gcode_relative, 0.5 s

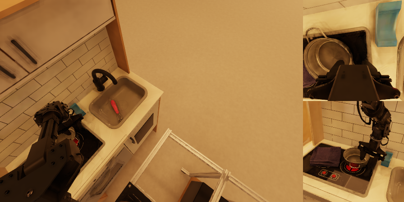R 347 -73 34, 3 14 -99, -11 -98 -14, 35. Camera 10 -137 567, 29 -36 -88, -78 -62 0

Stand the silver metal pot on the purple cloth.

G91 G1 X2.5 Y0.1 Z-10.9 A-0.1 B-0.1 C-0.1 S35.5
